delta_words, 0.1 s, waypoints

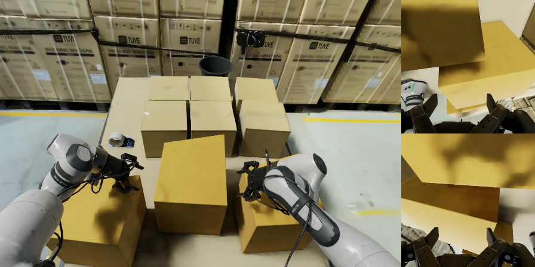R 198 859 551, -56 79 27, -4 30 -95, 89. L -194 867 565, 70 71 9, 7 -19 98, 89. Camera 1235, 4 72 69, 100 -5 0

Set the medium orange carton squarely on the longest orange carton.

R right 89 up 3 away 5 tipaway 1 ccw 1 tipright 1 close 1 L right 80 near 1 tipaway 1 ccw 3 tipleft 2
